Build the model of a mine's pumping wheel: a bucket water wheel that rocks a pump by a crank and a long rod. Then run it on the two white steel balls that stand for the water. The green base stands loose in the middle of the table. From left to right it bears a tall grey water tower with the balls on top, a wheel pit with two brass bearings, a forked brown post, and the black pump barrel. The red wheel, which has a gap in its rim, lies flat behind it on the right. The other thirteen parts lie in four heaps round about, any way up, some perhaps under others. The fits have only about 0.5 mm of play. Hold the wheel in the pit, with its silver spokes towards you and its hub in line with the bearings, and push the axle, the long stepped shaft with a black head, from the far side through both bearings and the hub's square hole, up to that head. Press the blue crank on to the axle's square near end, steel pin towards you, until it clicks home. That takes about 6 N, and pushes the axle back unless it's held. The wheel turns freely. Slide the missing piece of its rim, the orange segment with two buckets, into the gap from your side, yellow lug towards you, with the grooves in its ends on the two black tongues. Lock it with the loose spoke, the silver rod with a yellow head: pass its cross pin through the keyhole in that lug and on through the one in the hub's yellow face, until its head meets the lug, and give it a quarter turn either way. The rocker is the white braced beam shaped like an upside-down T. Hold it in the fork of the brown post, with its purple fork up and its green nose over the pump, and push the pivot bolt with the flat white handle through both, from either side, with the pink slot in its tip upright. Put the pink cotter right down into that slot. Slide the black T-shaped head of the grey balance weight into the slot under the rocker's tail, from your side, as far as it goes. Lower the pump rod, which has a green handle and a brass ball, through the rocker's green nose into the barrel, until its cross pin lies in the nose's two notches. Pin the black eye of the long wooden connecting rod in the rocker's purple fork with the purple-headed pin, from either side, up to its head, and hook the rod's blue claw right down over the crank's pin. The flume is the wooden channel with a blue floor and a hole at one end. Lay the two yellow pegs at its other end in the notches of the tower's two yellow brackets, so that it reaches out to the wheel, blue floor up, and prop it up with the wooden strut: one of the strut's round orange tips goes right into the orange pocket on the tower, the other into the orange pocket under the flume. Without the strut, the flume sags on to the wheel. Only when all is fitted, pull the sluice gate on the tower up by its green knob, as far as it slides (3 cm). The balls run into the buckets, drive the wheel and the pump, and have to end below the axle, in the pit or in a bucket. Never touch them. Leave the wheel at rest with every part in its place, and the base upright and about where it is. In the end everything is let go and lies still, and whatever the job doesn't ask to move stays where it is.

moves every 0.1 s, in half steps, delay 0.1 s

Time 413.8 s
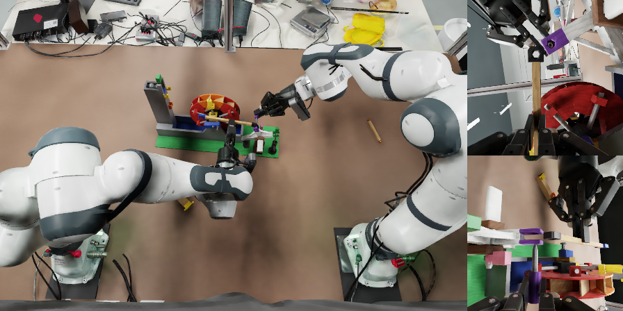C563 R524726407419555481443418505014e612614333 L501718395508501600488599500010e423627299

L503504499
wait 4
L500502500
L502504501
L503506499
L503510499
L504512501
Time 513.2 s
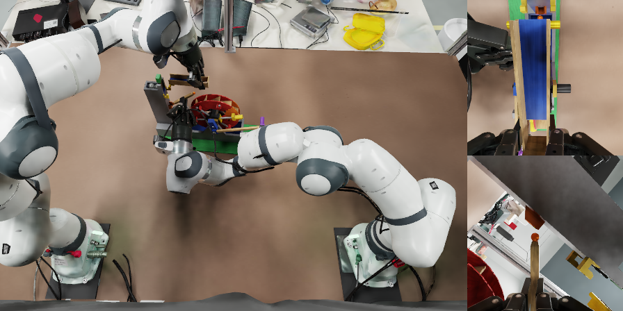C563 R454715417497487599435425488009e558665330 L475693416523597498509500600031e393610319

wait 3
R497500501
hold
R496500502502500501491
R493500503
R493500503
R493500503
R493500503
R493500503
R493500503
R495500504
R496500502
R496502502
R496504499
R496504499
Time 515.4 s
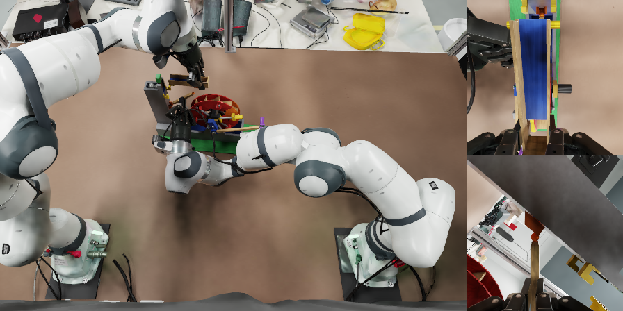C563 R453716417498486599436424488009e558667330 L475693416523597498509500600031e393610319

R492500502
R492500502
R492500502
R493500500
R493500500
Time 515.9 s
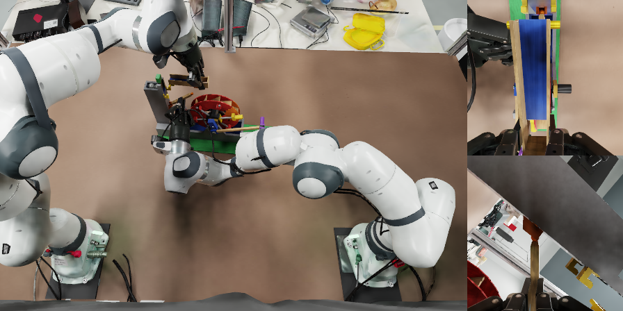C563 R452717417498486599436424488009e557669330 L475693416523597498509500600031e393610319

R493502500
R493502500
R494502501
R494502501
R494502501
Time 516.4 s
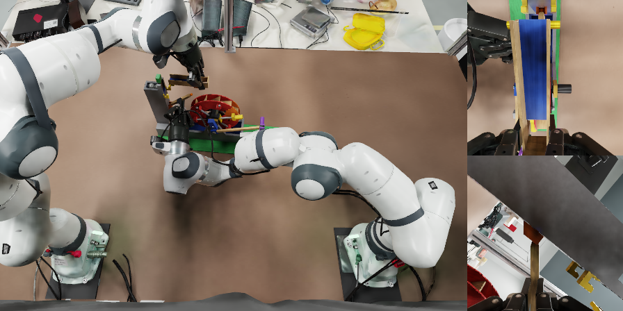C563 R451718417498486599437423488009e556670329 L475693416523597498509500600031e393610319

R494502501
R494500501
hold
hold
hold
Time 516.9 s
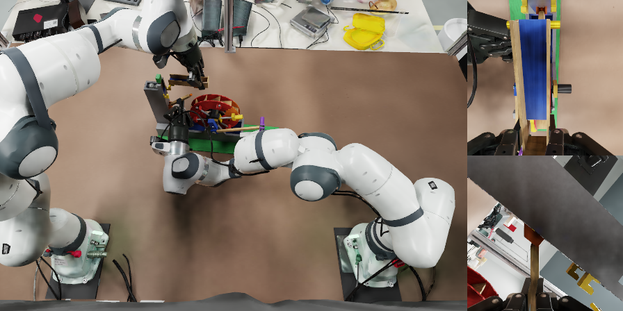C563 R451718417498486599437423488009e556672329 L475693416523597498509500600031e393610319

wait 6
R497500501
R498500499502502497491
hold
hold
hold
hold
hold
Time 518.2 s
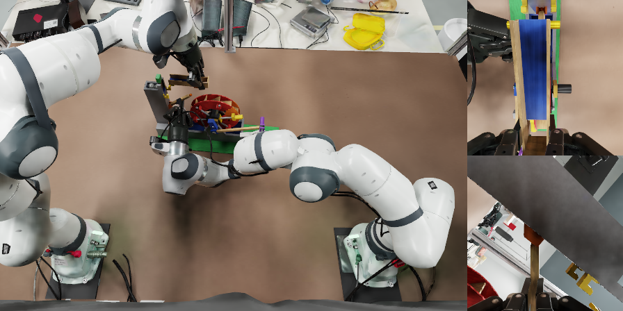C563 R451718417498485599436424488009e556672329 L475693416523597498509500600031e393610319

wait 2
L497504501
L494510501
L492514502
L490520501
L488524499
L488528499
L490528501502502501490
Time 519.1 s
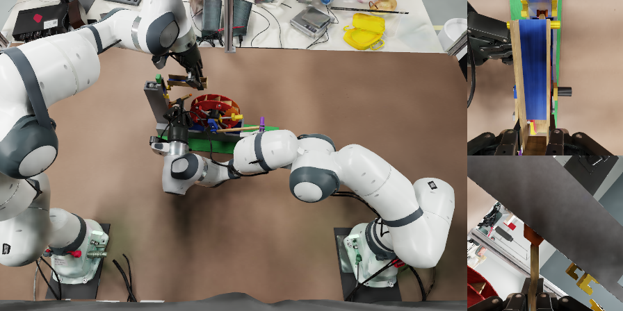C563 R451718417499485599436424488009e556673329 L473695416522597497508501600031e393610319

L489528502
L489526505
L488526507
L488528507
L488528507
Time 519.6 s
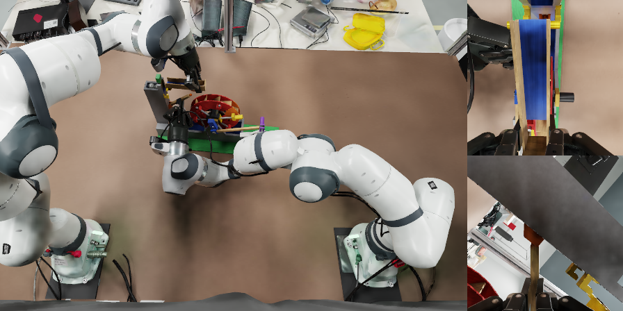C563 R451718417499485599436424488009e556673329 L472698416521598496507502600031e393610319

L488528507
L488528507
L488526507503504499490
L489526505
L489526505
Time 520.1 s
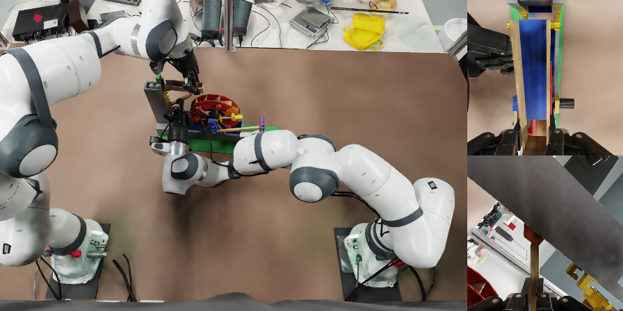C563 R451718417499485599436424488009e556673329 L469701416521598496507502600031e392610319

L490528508
L493524507
L496518507
L500514507
L501512506
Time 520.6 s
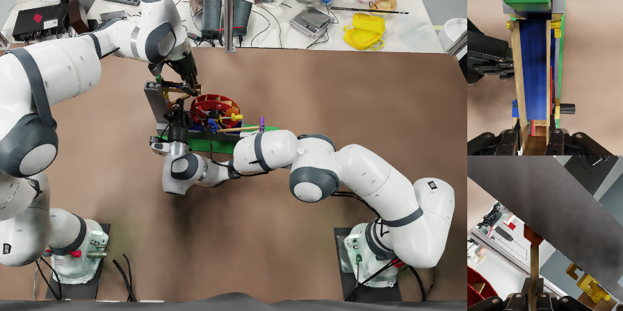C563 R451718417499485599436424487009e556673329 L468703416520598496508502600031e392610319

L502510504
L502508501
L502504501
hold
hold
